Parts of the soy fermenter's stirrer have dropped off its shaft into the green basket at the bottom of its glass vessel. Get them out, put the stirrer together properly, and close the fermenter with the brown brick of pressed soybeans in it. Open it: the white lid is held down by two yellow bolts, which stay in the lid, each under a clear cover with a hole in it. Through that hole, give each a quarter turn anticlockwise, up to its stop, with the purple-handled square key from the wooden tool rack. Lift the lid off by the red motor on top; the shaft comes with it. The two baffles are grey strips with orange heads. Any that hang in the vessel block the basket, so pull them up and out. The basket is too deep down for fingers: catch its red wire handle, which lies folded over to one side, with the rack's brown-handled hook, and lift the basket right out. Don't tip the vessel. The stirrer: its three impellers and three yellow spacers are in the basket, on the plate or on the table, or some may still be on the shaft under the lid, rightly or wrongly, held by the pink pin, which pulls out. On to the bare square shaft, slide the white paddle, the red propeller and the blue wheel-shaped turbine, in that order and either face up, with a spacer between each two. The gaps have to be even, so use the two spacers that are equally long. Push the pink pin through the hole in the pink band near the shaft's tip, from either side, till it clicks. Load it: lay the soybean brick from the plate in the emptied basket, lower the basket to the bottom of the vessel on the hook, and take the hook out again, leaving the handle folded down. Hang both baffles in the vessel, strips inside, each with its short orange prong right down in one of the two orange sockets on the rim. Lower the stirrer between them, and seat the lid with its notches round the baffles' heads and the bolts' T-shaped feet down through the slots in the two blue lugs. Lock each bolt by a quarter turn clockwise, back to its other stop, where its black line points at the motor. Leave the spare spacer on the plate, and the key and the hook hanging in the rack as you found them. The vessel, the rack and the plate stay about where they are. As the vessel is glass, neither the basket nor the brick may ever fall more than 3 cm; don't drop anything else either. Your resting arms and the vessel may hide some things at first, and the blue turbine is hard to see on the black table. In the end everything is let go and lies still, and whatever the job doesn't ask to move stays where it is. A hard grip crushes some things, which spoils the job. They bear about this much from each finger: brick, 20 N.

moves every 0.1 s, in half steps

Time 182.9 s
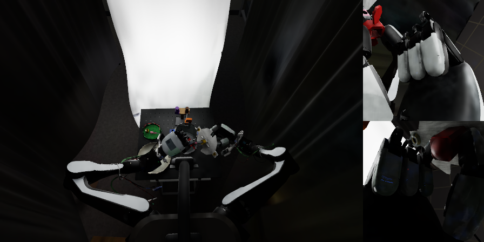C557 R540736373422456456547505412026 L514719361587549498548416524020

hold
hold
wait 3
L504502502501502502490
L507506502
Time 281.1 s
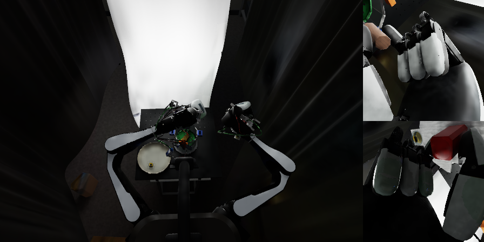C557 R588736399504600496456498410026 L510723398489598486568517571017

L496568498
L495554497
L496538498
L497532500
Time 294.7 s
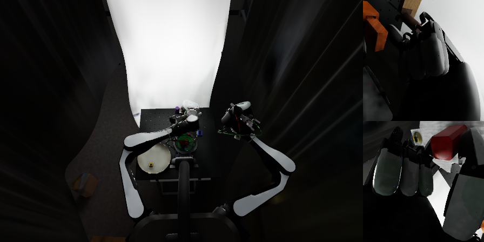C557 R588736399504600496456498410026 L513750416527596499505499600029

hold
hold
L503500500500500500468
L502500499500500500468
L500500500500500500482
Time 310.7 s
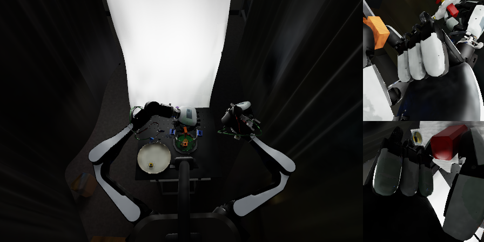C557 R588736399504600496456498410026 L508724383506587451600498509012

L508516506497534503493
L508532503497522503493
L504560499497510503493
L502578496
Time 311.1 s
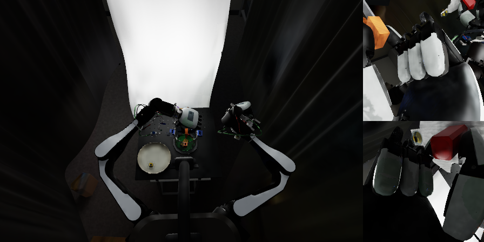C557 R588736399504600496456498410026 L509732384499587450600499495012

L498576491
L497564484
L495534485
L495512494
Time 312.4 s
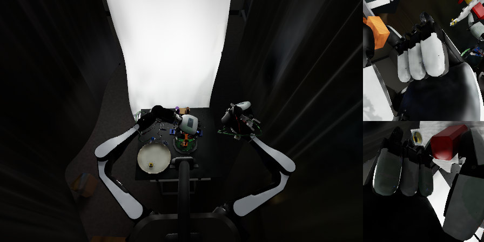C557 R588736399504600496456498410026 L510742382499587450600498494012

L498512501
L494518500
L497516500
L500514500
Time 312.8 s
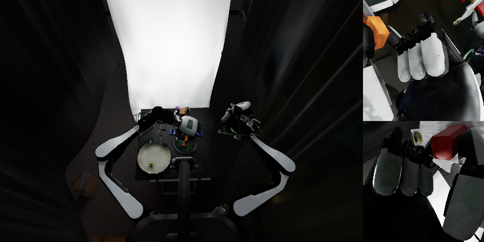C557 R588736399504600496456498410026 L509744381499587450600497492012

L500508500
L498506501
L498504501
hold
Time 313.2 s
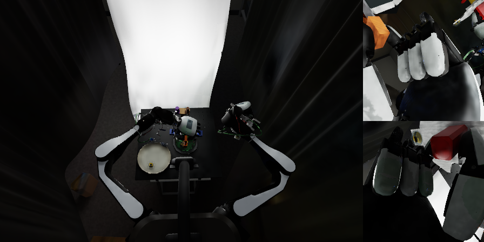C557 R588736399504600496456498410026 L509745381499586449600497493012

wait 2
L500512500
L500522500
L499526498
L500526500
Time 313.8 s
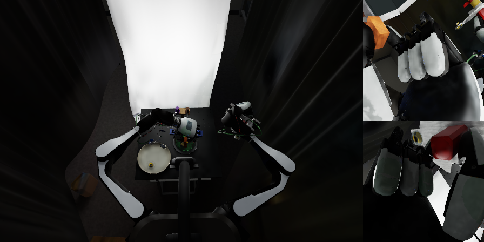C557 R588736399504600496456498410026 L509749382499587450600497493012

L502516499
L502508499
hold
hold
L500500500500500500526
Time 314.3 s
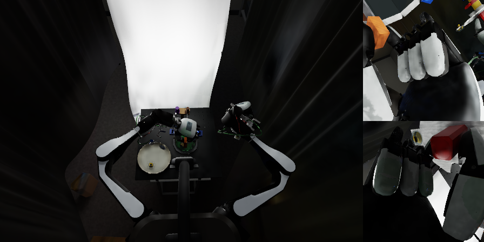C557 R588736399504600496456498410026 L509750382499586450600497493012

L500500500500500500526
L502500499500500500517
L500500500500500500511
L500500500500500500507
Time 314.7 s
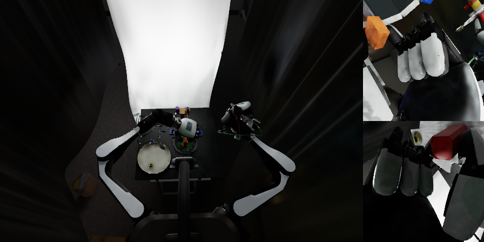C557 R588736399504600496456498410026 L509750382499586450600497493025

L500500500500500500506
L500500500500500500505
L500500500500500500505
L500478500
L500454500
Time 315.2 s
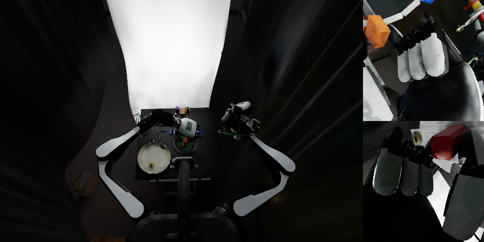C557 R588736399504600496456498410026 L508749382498586449600498494027

L501440502
L503436503
L501460502
L501482502
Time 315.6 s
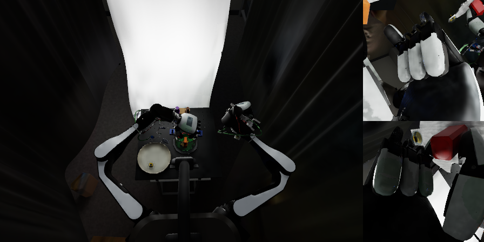C557 R588736399504600496456498410026 L509739382500586450600497494027

L498496501
hold
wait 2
R501472507503496485490 L476494505503488503500
R503444516507492468490 L450490509507476508500
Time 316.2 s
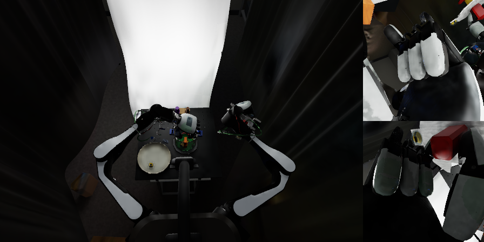C557 R590733400511599496456501410026 L507739382499587450600500498027

R499406527514488449490 L417480517511460509500
R488384535519484436490 L392474522514448509500
R479372534519486430490 L375476524516444510500
R475372529519490430490 L366480523519440510500
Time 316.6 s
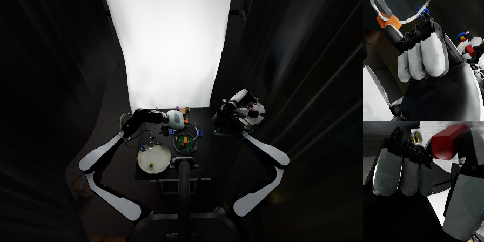C557 R592710405554584509470529409026 L487736387505591459594510532027

R475398519516494442490 L365488522518440511500
R475422514510498454490 L367494517516440510500
R484450509507502468490 L368498516516440510500
R487466506504502478490 L370500518516442510500
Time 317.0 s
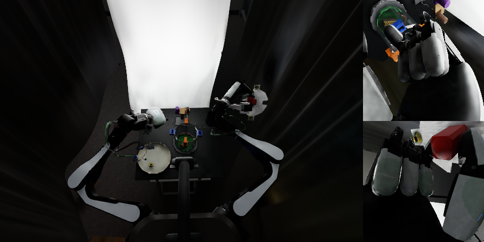C557 R589696407575565514481542411026 L464735391509595472575512565027

R487460503503504473490 L371502516515442511500
R487448503507506465490 L373504515515442514500
R480422499511512448490 L374506514515442514500
R471404494515516434490 L377506514513442512500
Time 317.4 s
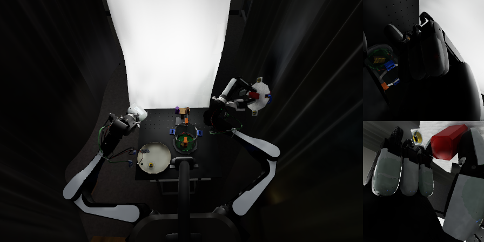C557 R587682406592538510488552415026 L436734396508599489535507593027

R456396483517526422490 L381506516513446512500
R448394474519534415490 L386508515512450514500
R442406463520542416490 L409508510508458512500
R441418456521548421490 L424508507505466512500
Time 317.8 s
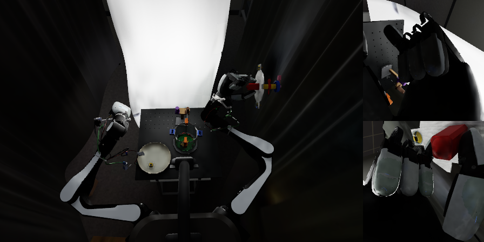C557 R578660399597481485501566425026 L416735399502600500502500600027

R438436450524556424490 L461506504501484504500
R440448446526560427490 L487504501
R441466448530562431490
R443478449530564434490
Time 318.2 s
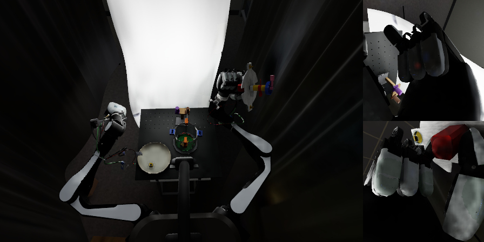C557 R563650387561446442510578438026 L411736399500600500496500600027

R444496456533568437490
R446508462537568439490
R447522472540568442490
R449532478542566442490
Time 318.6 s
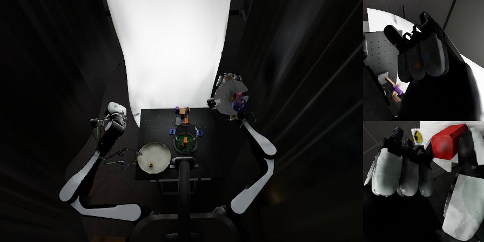C557 R547653378501453412522586454026 L412736400501600500496500600027

R448546489547564444490
R448554495549562447490
R452558502550554451490
R457558505550546454490
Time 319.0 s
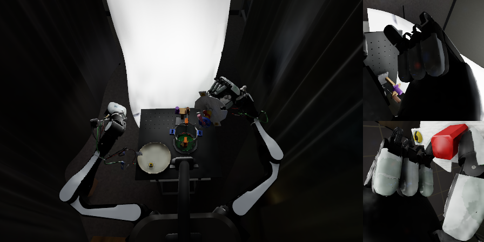C557 R533668378452498412543586474026 L412736400500600500496500600027

R467544505542532463490
R474532504533522471490
R483516502522514483490
R489508499515510490490
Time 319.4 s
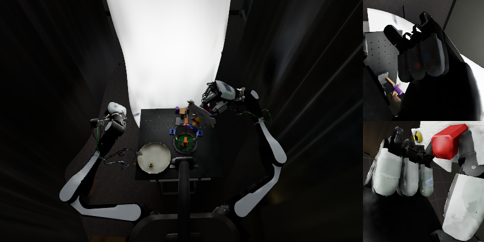C557 R527677379442528423558580485026 L412736400500600500496500600027

R484516503519510486490
R480528507527512479490
R468548515539516466490
R459562517549520455490
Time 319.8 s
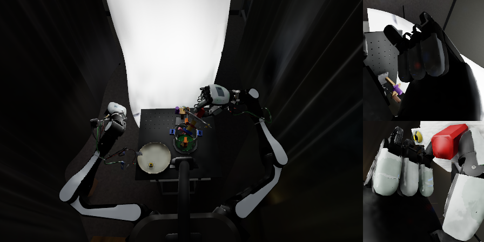C557 R522687382445557440574567495026 L412736400500600500496500600027

R456574525558522445490
R455578531561520439490
R456574535561518439490
R455572534558516439490
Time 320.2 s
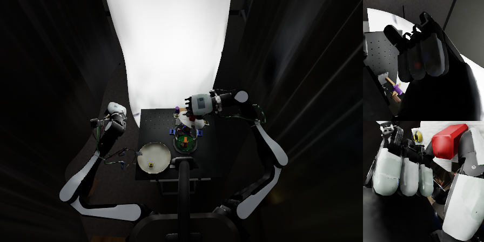C557 R517706391473594480596527501026 L412736400500600500496500600027

R456562525548512448490
R458556518540508455490
R467558508526504472490
R473560499515498484490
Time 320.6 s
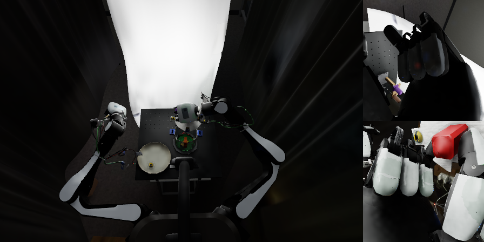C557 R511717396500600505600501497026 L412736400500600500496500600027

R486540493503498495490
R495518497
hold
hold
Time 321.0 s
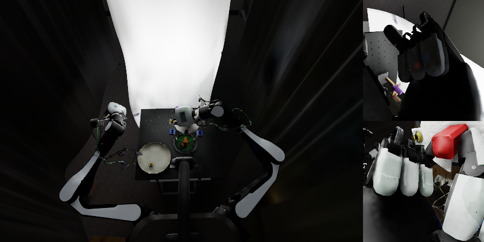C557 R510721395502600506600498498026 L412736400500600500496500600027

hold
hold
hold
hold
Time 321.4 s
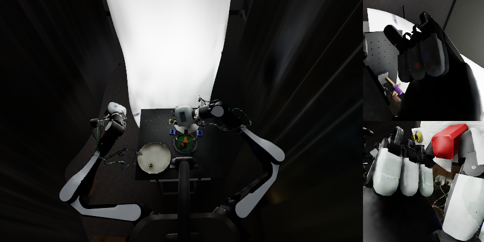C557 R510721395501600506600499498026 L412736400500600500496500600027

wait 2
R501520502
R501542502502498499490
R503558500
R507564499
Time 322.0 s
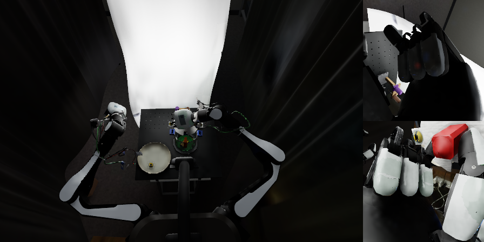C557 R509728396501600508600499500026 L412736400500600500496500600027

R506562498
R506560498
R506540498
R506518498
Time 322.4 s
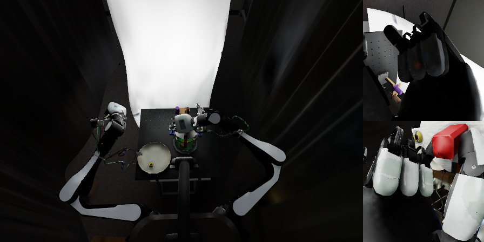C557 R510737395502600507600498500026 L412736400500600500496500600027

R503504500
hold
hold
hold
R503504500
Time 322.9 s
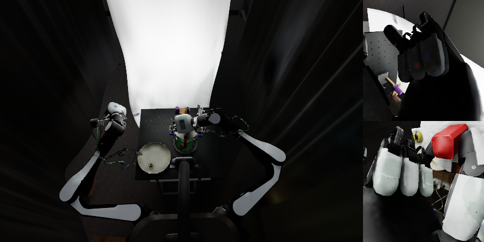C557 R510737395502600507600498499026 L412736400500600500496500600027

R503512500498500501490
R503516500
R502516499
R503514500
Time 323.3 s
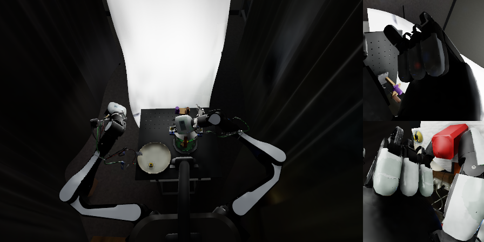C557 R510740395501600506600499500026 L412736400500600500496500600027

R501514502
R503510500
R502506499
hold
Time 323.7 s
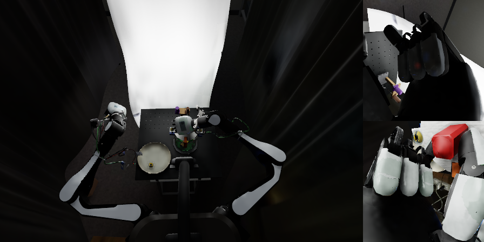C557 R510741395501600506600499499026 L412736400500600500496500600027

hold
hold
R500508500
R500516500
R500520500
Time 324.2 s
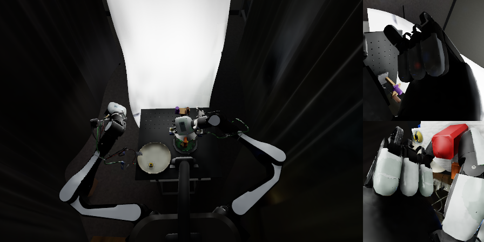C557 R510743396501600506600499500026 L412736400500600500496500600027

R502520499500502500490
R502520499
R502520499
R502512499
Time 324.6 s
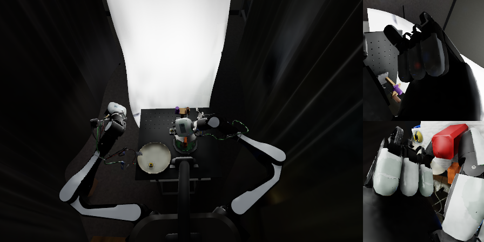C557 R510746395501600507600499499026 L412736400500600500496500600027

R502506499
hold
hold
R500502500500500500534
R500500500500500500534
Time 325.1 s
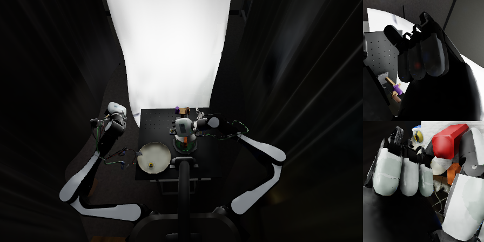C557 R510746396500600507600500499027 L412736400500600500496500600027

R500500500500500500524
R502502499499498498515
R502502499499500498510
R500500500500500500507
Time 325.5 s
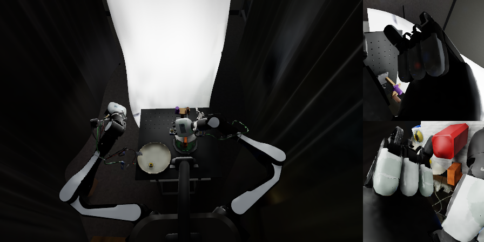C557 R510746395501600507600500499046 L412736400500600500496500600027

R500500500502500499506
R500500500500500500505
R500500500500500500505
R500478500500500500505
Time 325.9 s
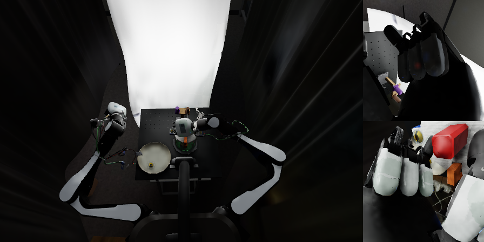C557 R510746395501600506600499499047 L412736400500600500496500600027

R500456500500500500505
R497438503501498502505
R498434504503498500505
R498458504
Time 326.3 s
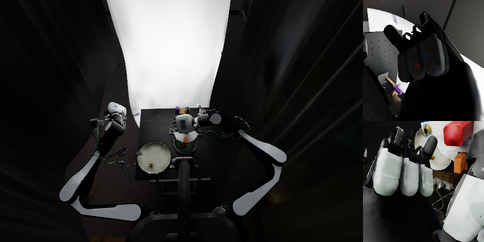C557 R511737395501600506600499498048 L412736400500600500496500600027

R497480505
R497496500
hold
hold
R495486515502512517495
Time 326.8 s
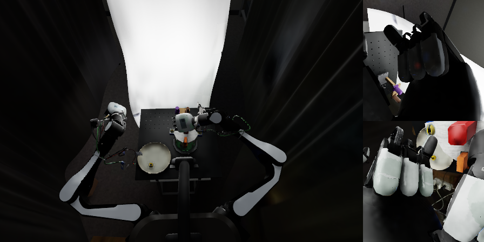C557 R510735396499600507600501498048 L412736400501600500496500600027

R486470530502522533495
R482454550502536548500
R486446563502548557500
R484442570497556555500
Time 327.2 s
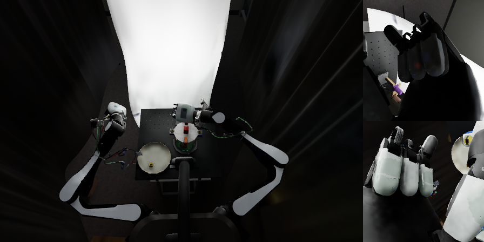C557 R505724406468594513590534474048 L412736400501600500496500600027

R482442571495558552500
R477460571490560540500
R471484562479560534500
R471518555471560515500
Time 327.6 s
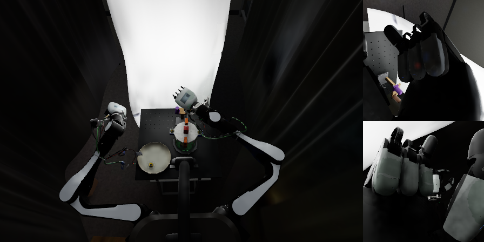C557 R504717421452584525559551437048 L412736400501600500496500600027

R470544547458562510500
R470562539457558500500
R469570532458552491500
R467566523458546489500
